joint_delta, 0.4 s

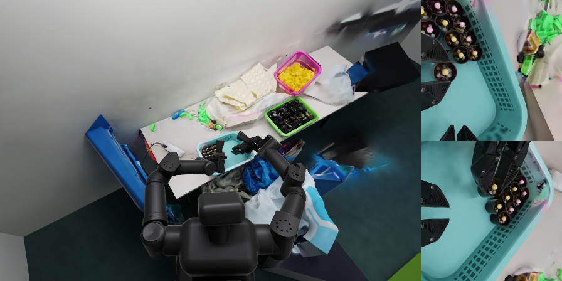R joints -65 -32 79 -54 -35 17 48, 612 -124 71, 20 59 -79, 95 -31 0, 17. L joints 100 170 63 -78 125 -7 53, 587 -26 72, 67 -5 -74, -6 -100 1, 26. Camera -103 25 1388, 51 0 -86, 1 -100 0

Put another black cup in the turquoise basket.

R500500500500500500500499 L537523485554490489474490
